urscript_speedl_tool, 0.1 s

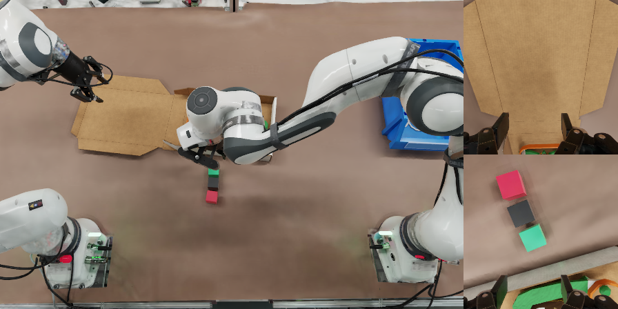R -56 931 364, 3 100 4, -92 2 40, 64. L -428 862 554, 35 94 -3, 13 -2 99, 63. Camera 1036, 0 93 36, 100 0 0

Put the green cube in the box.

speedl(in_tool([0.039, -0.003, 0.003, -0.01, 0.05, -0.37]), a=5) # right
rq_move(66) # right
speedl(in_tool([0.000, 0.000, 0.000, 0.00, 0.00, 0.00]), a=5) # left
rq_move(65) # left
